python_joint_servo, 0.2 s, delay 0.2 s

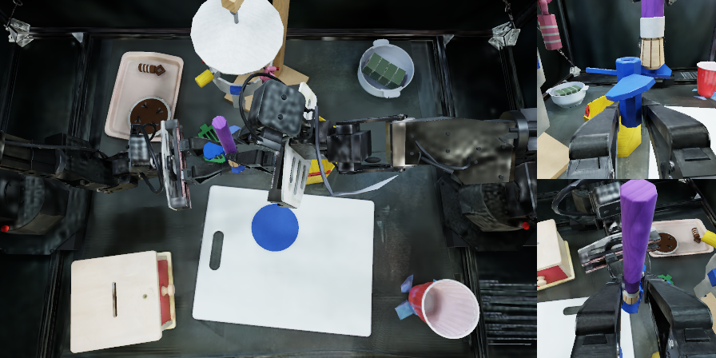R joints -1 -5 18 -26 19 30, 34 43 285, 15 85 -51, 98 -18 1, 15. L joints 7 8 63 -1 -78 1, 55 56 186, 13 -99 10, -99 -13 -1, 17. Camera -117 2 721, 24 -2 -97, -1 -100 1
right.servo_j([-0.022, -0.092, 0.308, -0.461, 0.337, 0.529])
right.gripper.move(0.015)
left.servo_j([0.128, 0.136, 1.095, -0.010, -1.359, 0.009])
left.gripper.move(0.017)

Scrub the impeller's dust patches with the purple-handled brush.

right.servo_j([-0.005, -0.110, 0.226, -0.360, 0.442, 0.418])
right.gripper.move(0.000)
left.servo_j([0.127, 0.138, 1.097, -0.011, -1.366, 0.010])
left.gripper.move(0.000)
